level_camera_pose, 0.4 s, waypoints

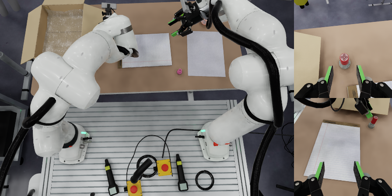R 126 911 670, -79 59 -15, -19 0 98, 61. L -187 982 763, 4 68 74, 100 0 -5, 50. Camera 1069, 0 95 31, 100 0 0
R531728417421559485481500598061 L453746441504568574600500495050

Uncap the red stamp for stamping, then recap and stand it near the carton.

L453741438504568573600500495050
